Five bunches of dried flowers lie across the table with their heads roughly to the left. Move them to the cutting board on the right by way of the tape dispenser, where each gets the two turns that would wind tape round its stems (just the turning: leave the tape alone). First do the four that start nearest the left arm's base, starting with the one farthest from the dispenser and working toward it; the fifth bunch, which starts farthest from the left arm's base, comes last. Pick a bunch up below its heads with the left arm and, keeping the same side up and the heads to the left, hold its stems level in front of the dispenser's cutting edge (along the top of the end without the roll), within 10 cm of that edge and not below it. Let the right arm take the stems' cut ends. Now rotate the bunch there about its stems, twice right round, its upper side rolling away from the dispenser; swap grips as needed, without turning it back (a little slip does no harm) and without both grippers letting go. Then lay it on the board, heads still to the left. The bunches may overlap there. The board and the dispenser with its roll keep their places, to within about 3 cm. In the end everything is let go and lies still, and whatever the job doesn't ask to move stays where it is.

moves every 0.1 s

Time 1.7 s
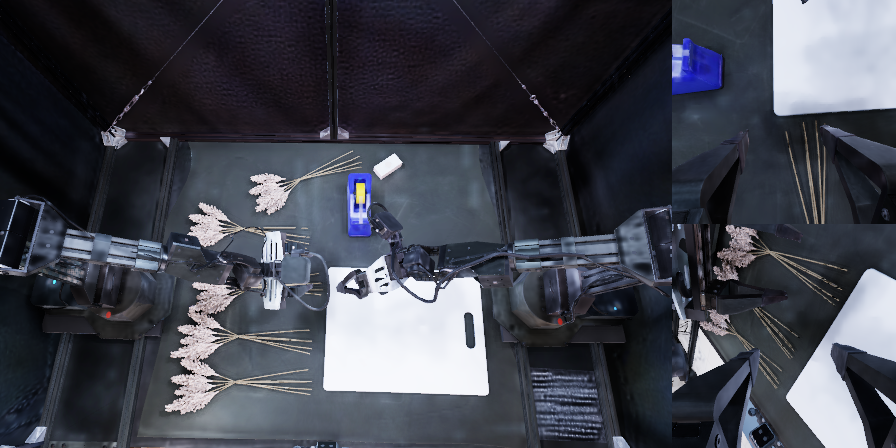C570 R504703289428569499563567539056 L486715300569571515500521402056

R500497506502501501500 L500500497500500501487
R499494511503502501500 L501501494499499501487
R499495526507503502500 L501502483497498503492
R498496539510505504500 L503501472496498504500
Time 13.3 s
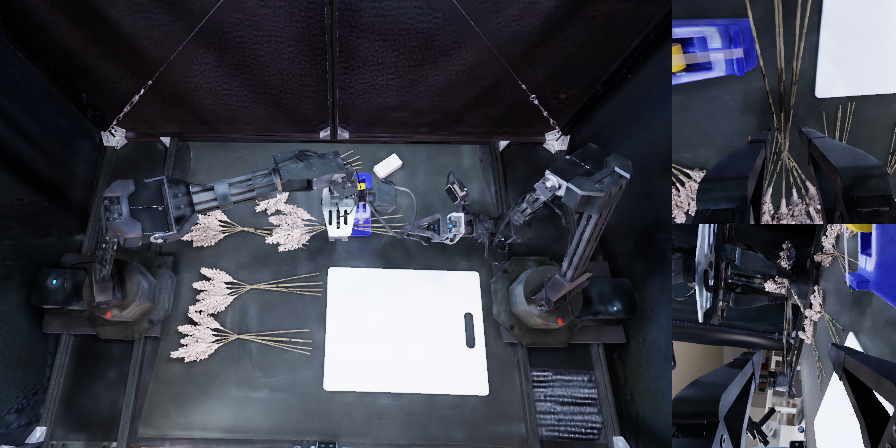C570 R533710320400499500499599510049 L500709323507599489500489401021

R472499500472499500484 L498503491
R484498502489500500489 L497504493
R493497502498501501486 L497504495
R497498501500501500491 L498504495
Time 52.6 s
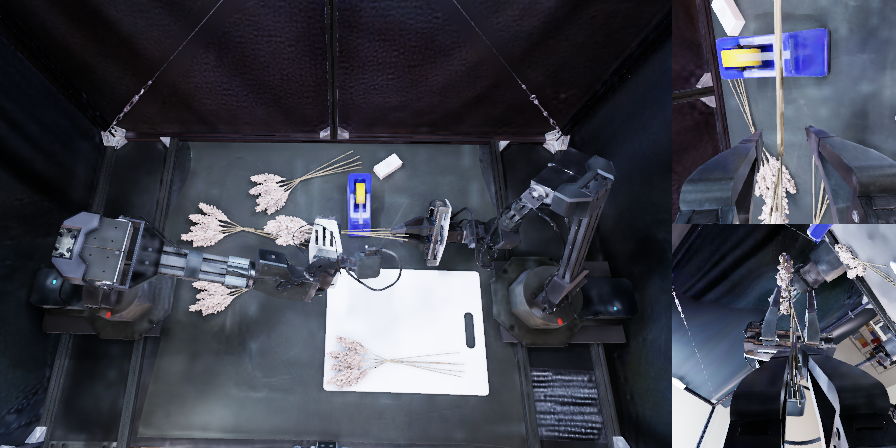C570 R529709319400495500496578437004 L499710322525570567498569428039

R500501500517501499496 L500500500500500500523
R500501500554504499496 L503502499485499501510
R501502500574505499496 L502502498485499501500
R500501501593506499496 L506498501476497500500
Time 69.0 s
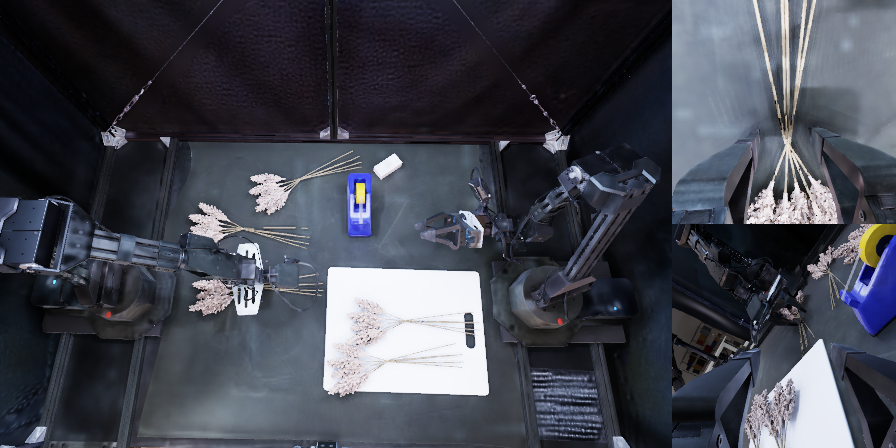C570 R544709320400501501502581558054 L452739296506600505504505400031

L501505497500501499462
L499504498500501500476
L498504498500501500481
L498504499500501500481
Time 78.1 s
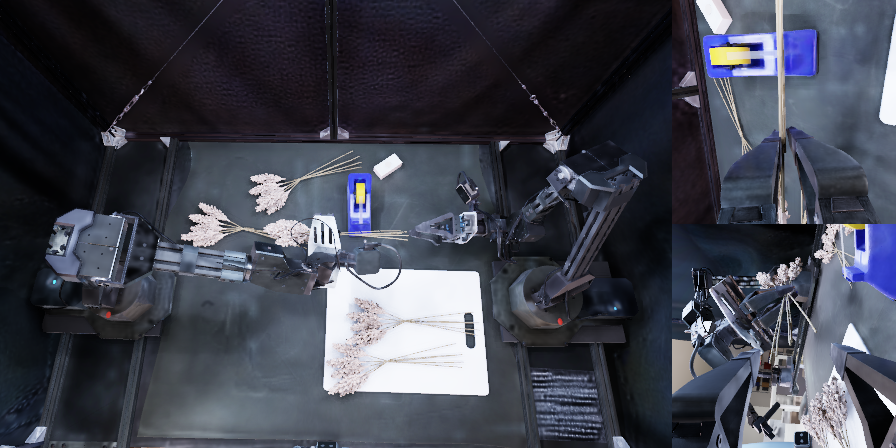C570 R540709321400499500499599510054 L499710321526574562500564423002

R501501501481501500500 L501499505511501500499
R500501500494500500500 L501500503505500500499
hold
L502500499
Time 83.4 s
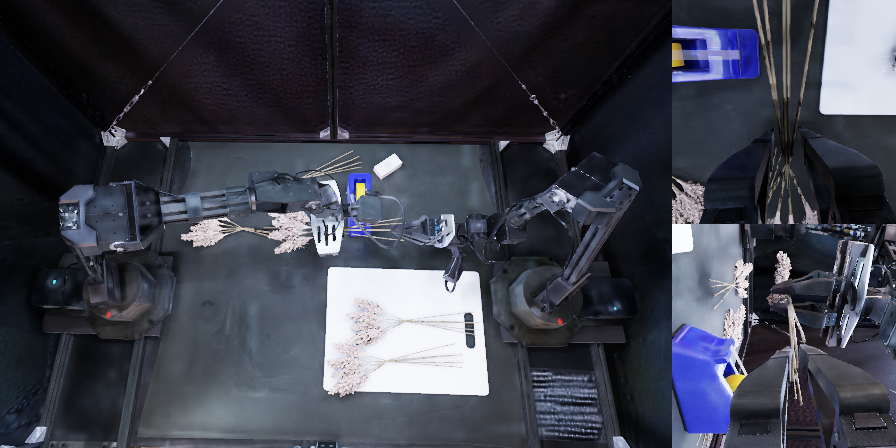C570 R529708319400495498505401488004 L499713320523597501503500400015

R501503500498500499540 L503497497
R501503500498500499540 L503497498
R509502499498500499540
R517501500497500500521 L496501503
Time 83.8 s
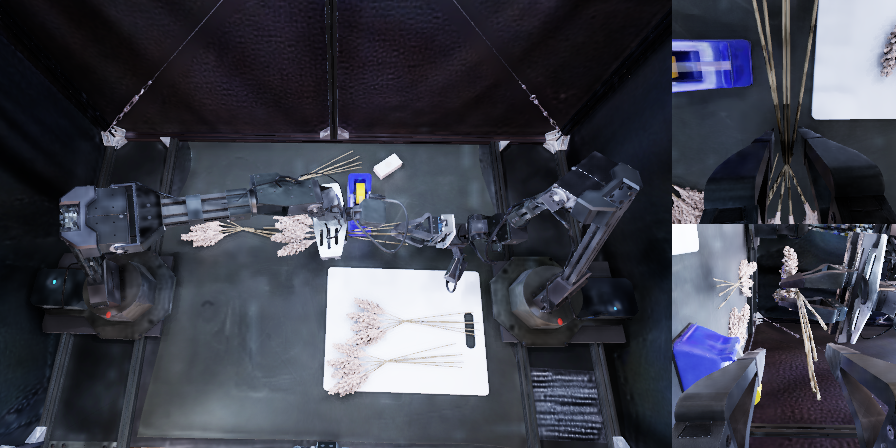C570 R530709320400497499503401490050 L501712318525597500502500400015

R531501500485499500508 L496502505
R540499500473498501500 L496502505
R529499499438497500500 L497501505
R514499497428497500500 L497502504
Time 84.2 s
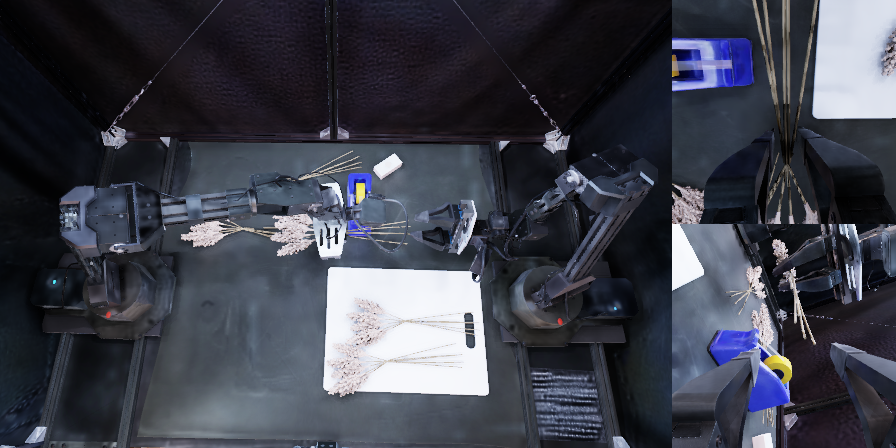C570 R541709322400497501503404529055 L501712318525597500502500400015

R503500493413495501500 L497501504
R501500495421496500500 L498501502
R500499497412496500500 L498502499
R500500497422496500500 L498501499
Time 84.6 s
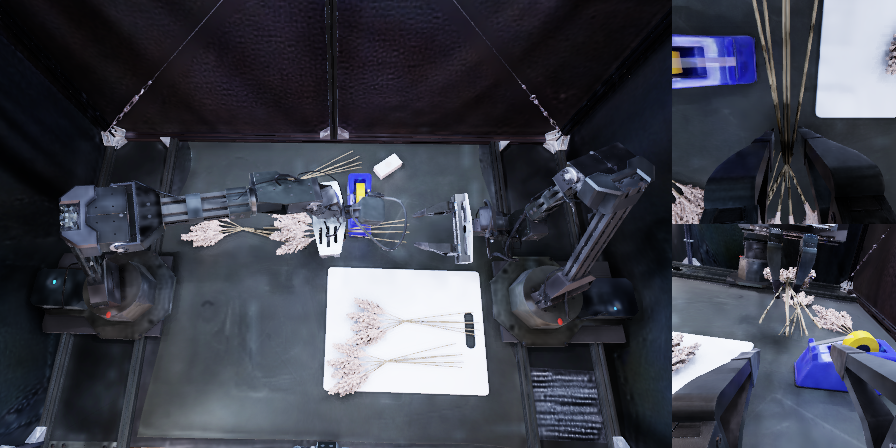C570 R541709320400498500500496600055 L500712319524597500502500400015

R500500498413496500500
R500499498423497501500
R490499498433497501500
R480498497442497501500
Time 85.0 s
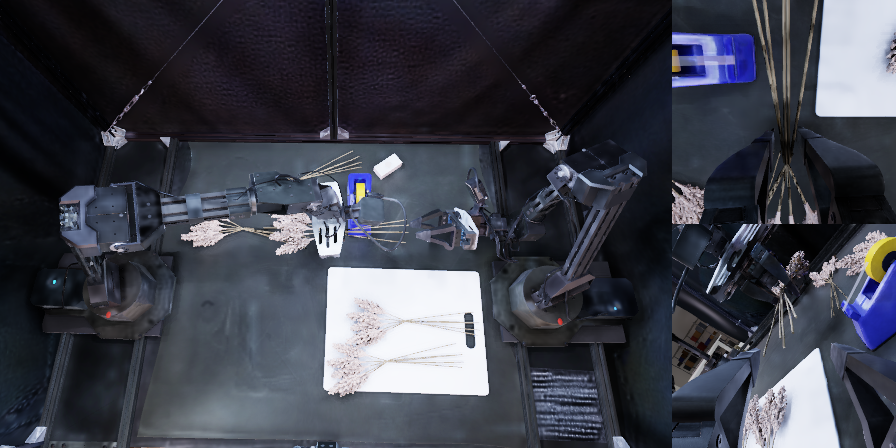C570 R540709321400498501499582557055 L500712319524597500502500400015

R469498495449496501491
R464497497455497501491
R473497499474498500485
R483497500491499501489
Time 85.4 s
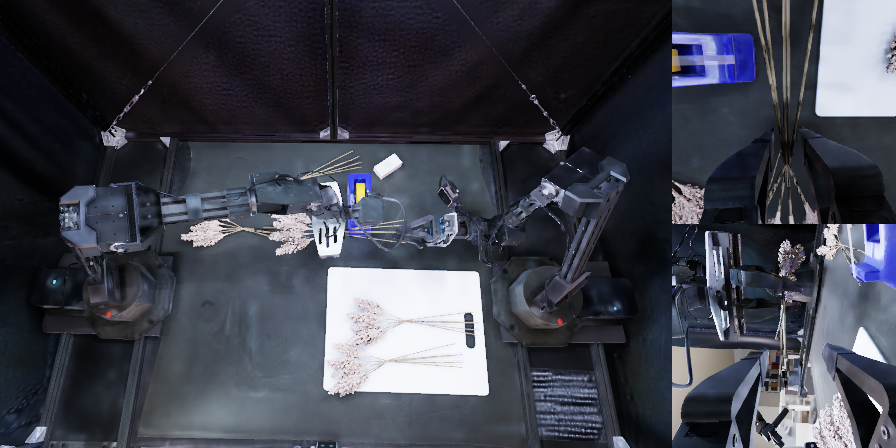C570 R530710319400499499499600509039 L500712319524597500502500400015

R493496502500500502486
R497496501502499502491
R498496499503498501495
R498497499503499501500
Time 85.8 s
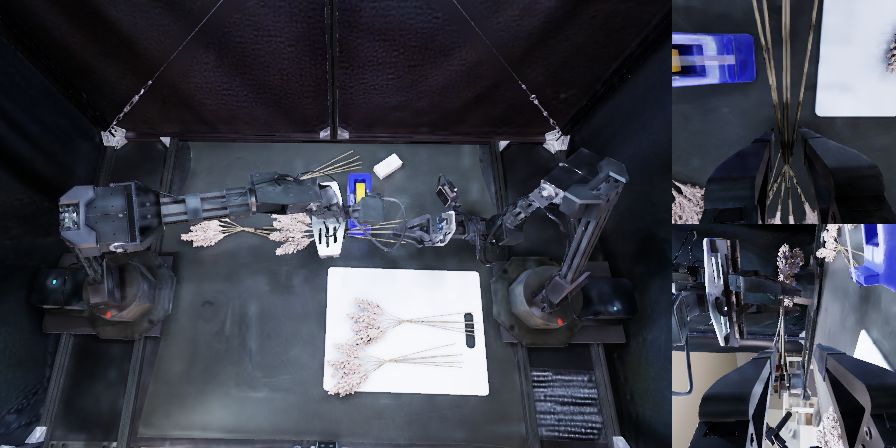C570 R530710320400499500499600507028 L500712319524597500502500400015

R498496500503499501472
R498496500503499502472
R498496500503499502485
R499497500
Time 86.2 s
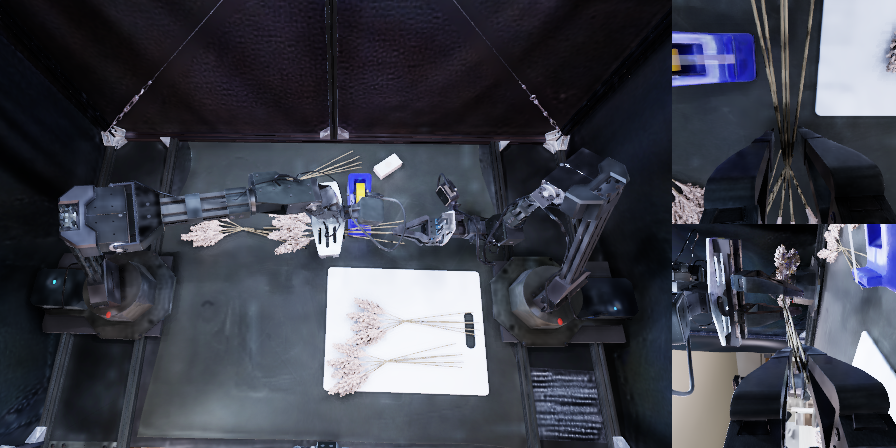C570 R529709320400498500498600508004 L500712319524597500502500400015

R499498500
hold
R499499500502499500496 L501501500500500499540
L501501500500500499540
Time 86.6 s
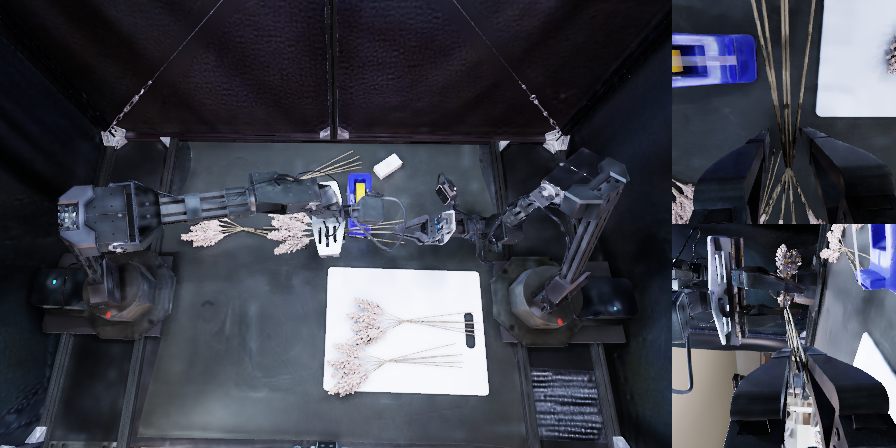C570 R529709320400497500497599510004 L500712319525597501502500400023

R500499499510500500496 L500501500500500500533
R500499499517501500496 L499501499500500501513
R500500500555502501496
R500500499560502500496
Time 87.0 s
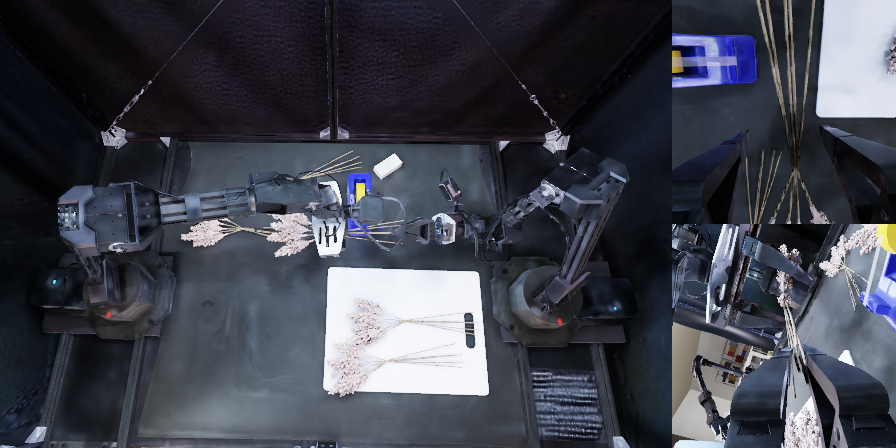C570 R529709320400497499497586550004 L500712319525597501502500400055

R501500500578503501496
R501500501565503500496
R501499501578503501497
R501500502564503500497
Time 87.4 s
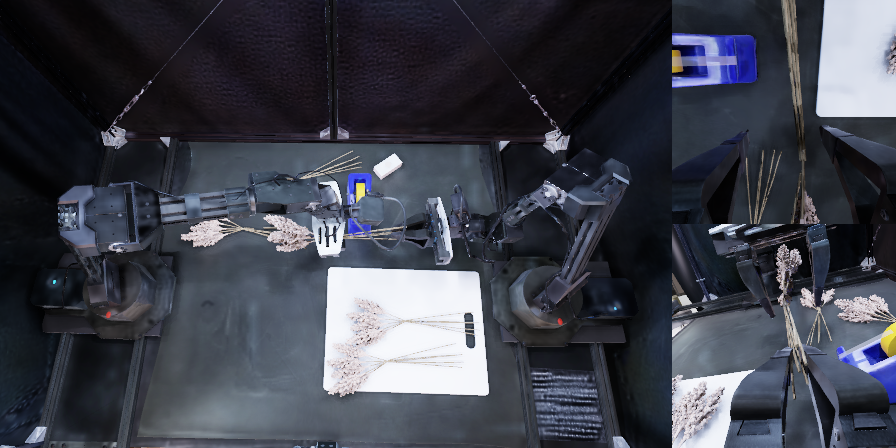C570 R529709319400497498498508600004 L500712319525597501502500400055

R501499502577503501497
R501499503565503500496
R502500502577504500496 L500499499
R502500502564504500497
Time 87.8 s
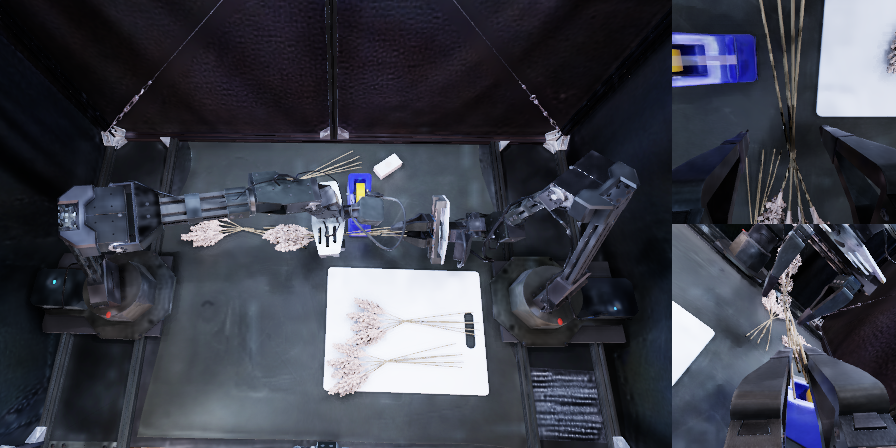C570 R528708319400496498502422563004 L500712319524597501502500400055

R502501501575504501497 L500499500
R502502499562503500497 L500498500
R502502498543502499497 L500498500500500500495
R502502498527502499497 L500498500500500500495
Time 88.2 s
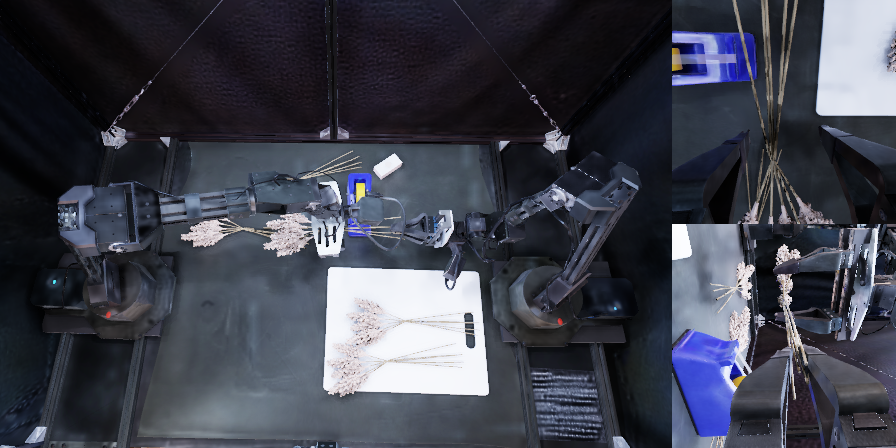C570 R528708320400496498504400497004 L500712319524597501502500400054

R503503497514501499497 L501496500
R503503496503500499497 L501498500
R503503497 L501498500
R503504497497500498497 L502498500
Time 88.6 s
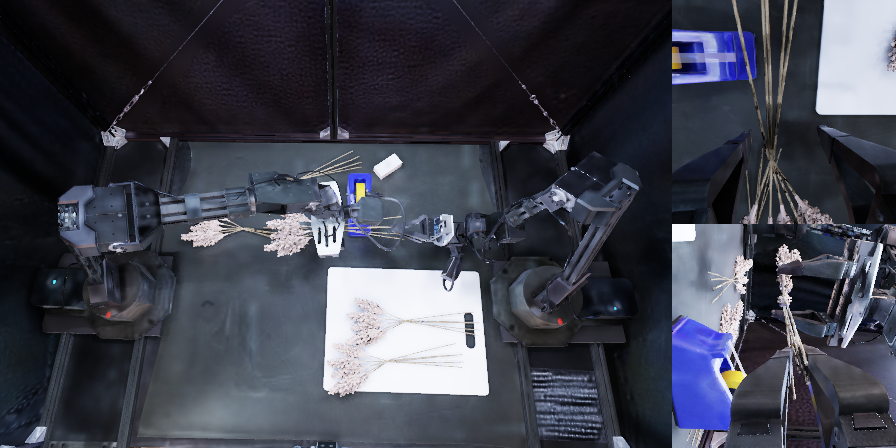C570 R528708320400496498505402482004 L500712319524597501502500400051

R502503497497500499497 L502498500
R503503498497500499497 L501499500
R502503498497500499497
R501502499
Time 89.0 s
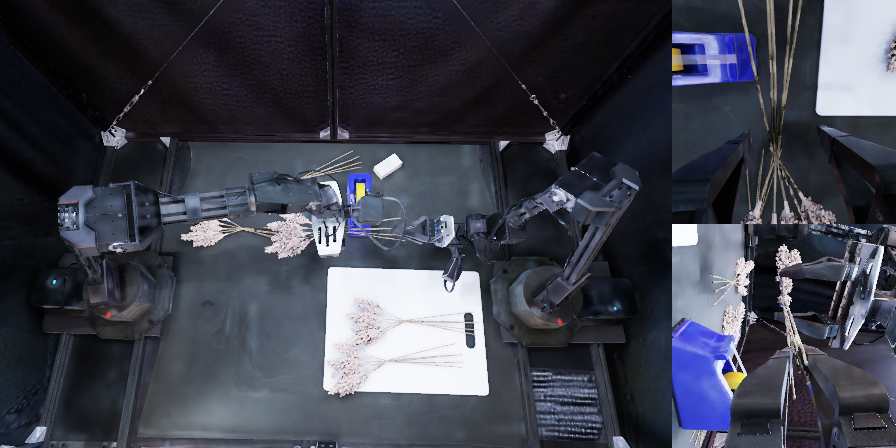C570 R529708320400496498504402483004 L500712319524597501502500400051

hold
hold
hold
L500500500500500500460
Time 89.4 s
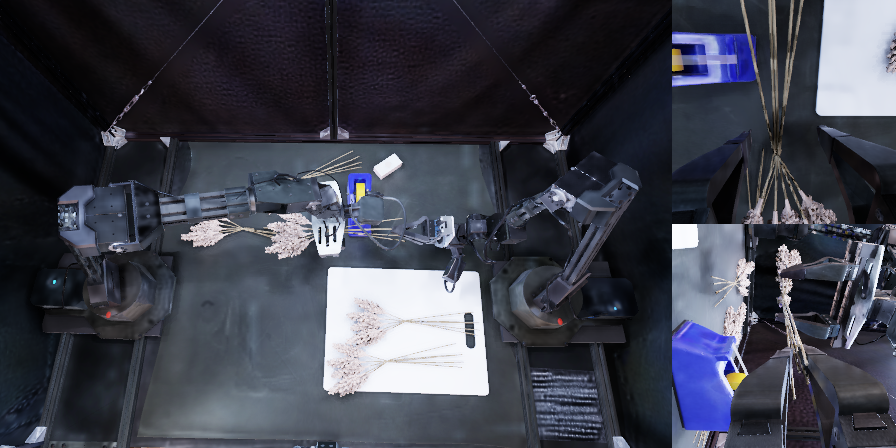C570 R529708319400496498504401484004 L500712319524597501502500400044

L499500500500500500460
L500500500500500500464
R501500503 L500500499499500500481
R500500502 L500500499499500500481
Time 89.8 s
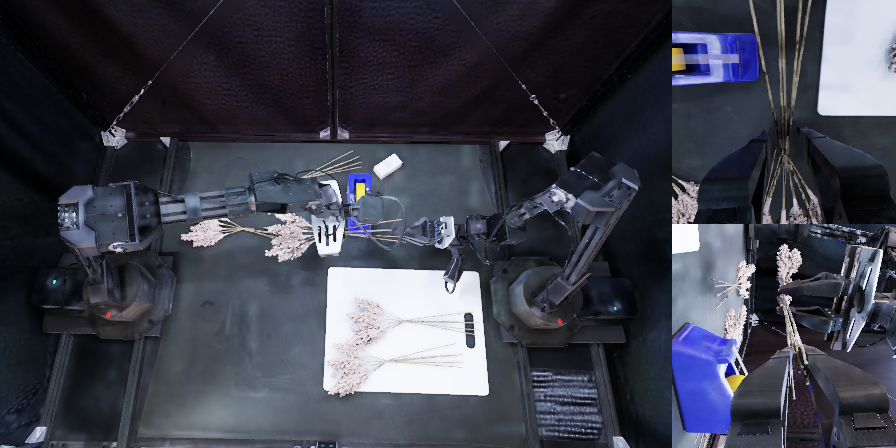C570 R529709319400497497504401485004 L500712320524597501503501400020

R500500502 L500500499500500500481
R501500503500502500540
R501500502500501500540
R509500500499500500540
R517501498498499500521
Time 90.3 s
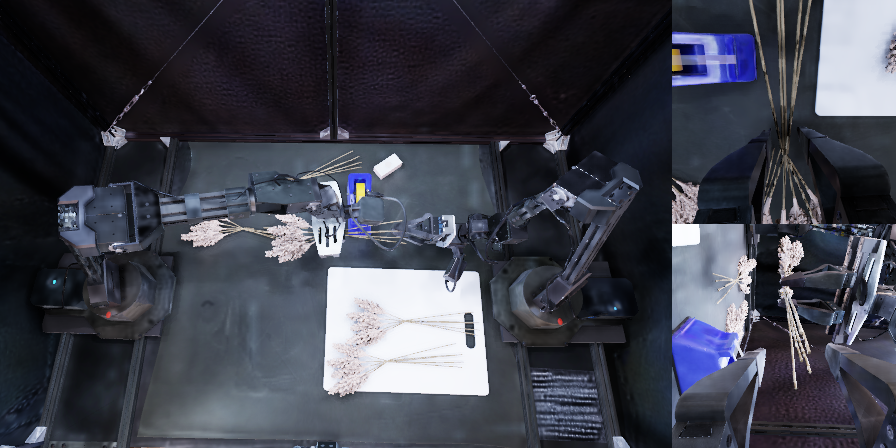C570 R531709320400497499503401486050 L500712319524597501503500400020

R530501498486499500508 L500500491500500499490
R540501498474498500500 L501500481499501499490
R529501497475498500500 L510500458
R513500497483499500500 L517502441498502500490
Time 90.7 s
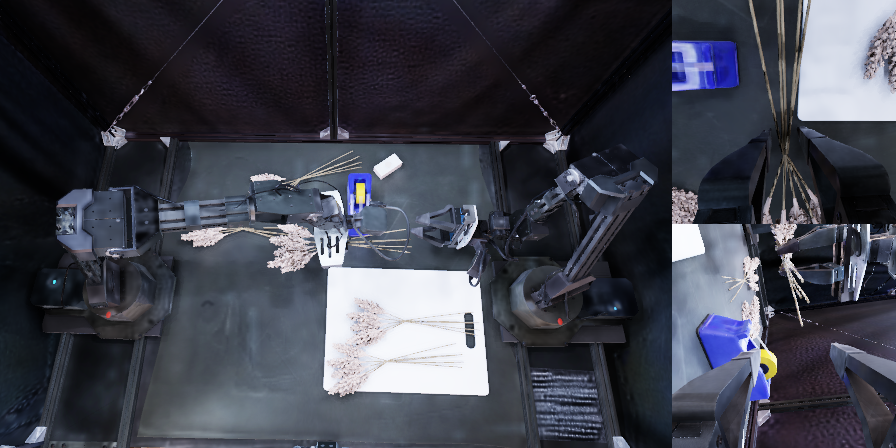C570 R542709322400497501503401510054 L503711310526597499503499400020

R503501493478498500500 L540508441498503499490
R502500495471498500500 L559516452498503499490
R503500498458499500500 L564533476498502500490
R504501500449500500500 L562545494498502499490
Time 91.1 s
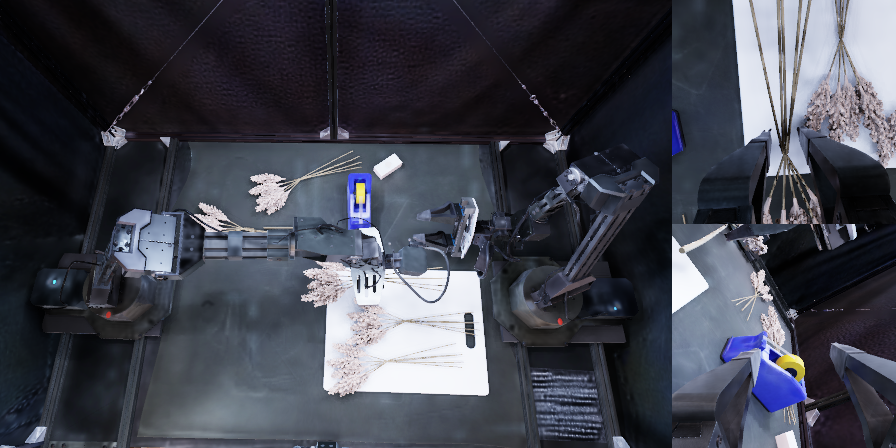C570 R542709322400498502503415552054 L523717294528596496498496400019

R506500502445501501500 L543552505
R506500502445501501500 L528552508
R505500502445501502500 L515541509
R505500502444501502500 L507532509
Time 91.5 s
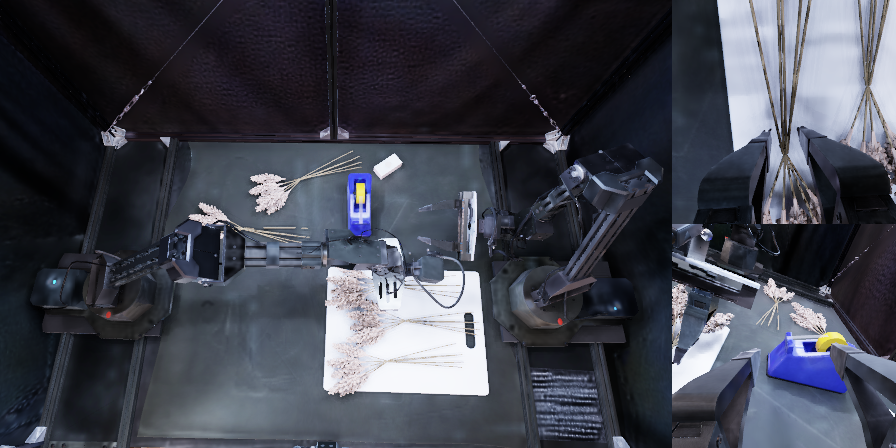C570 R544709324400499506506462592054 L532732294527596494497495400019

R505500502444501503500 L503517507
R506500503445501503500 L501509507
R506500504446501504500 L499506506500500500520
R506500504446502505500 L499505506500500501520
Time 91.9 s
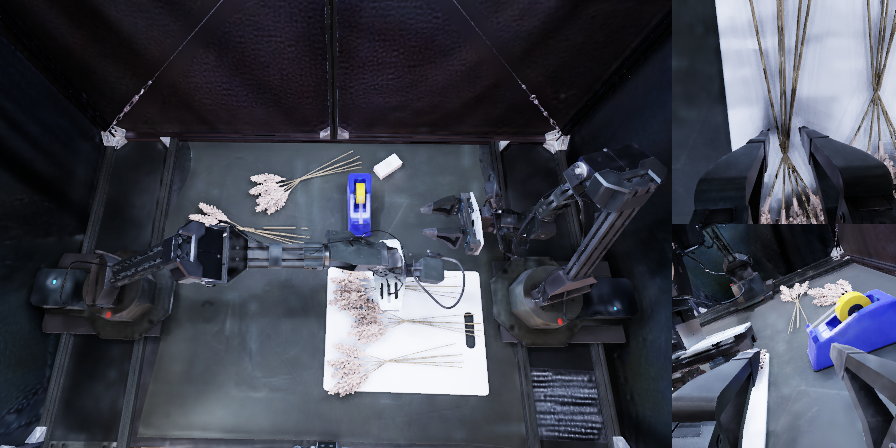C570 R546709326401500510509543590054 L533735295529596494497495400029

R504500503454501504500 L498505507500500501516
R503500501462501504500 L498505507
R502501500475500503500 L499502506
R502500499484500502500 L498503503
